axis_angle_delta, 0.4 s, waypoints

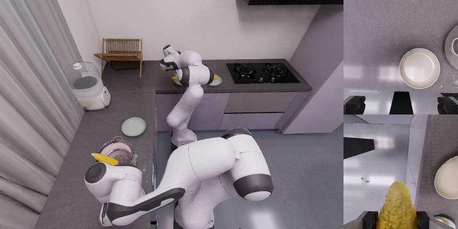R -15 -750 245, -38 0 -93, 3 -100 -1, 41. L 333 303 323, 2 2 -100, 1 -100 -2, 78. Camera 95 530 1119, -2 -68 -74, -100 3 0

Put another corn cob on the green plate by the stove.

right position: -15.1 -1.4 -0.8; rotation: -0.09 0.98 0.20 7.0; gripper: 0.0
